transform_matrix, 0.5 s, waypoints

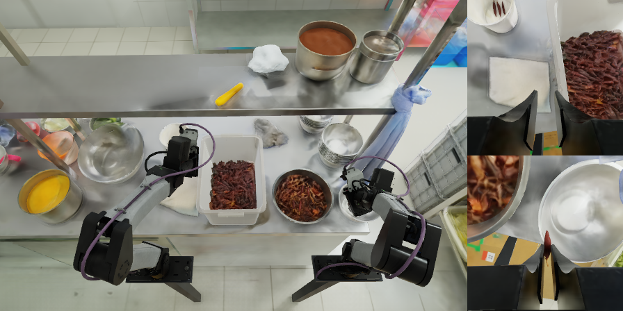R 210 -371 124, 45 7 -89, 33 -94 10, 9. L 330 209 240, 73 -12 -67, -16 -99 0, 23. Camera -171 48 1087, 54 1 -84, 0 -100 -2
right matrix: 0.828 0.332 0.451 0.210 0.339 -0.938 0.067 -0.371 0.446 0.097 -0.890 0.124; gripper: 0.009
left matrix: 0.660 -0.162 0.734 0.330 -0.109 -0.987 -0.120 0.209 0.744 -0.001 -0.669 0.240; gripper: 0.023

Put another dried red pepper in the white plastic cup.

right matrix: 0.638 0.580 0.506 0.225 0.582 -0.794 0.177 -0.413 0.504 0.182 -0.844 0.125; gripper: 0.008
left matrix: 0.663 -0.162 0.731 0.303 -0.110 -0.987 -0.118 0.135 0.741 -0.002 -0.672 0.263; gripper: 0.024
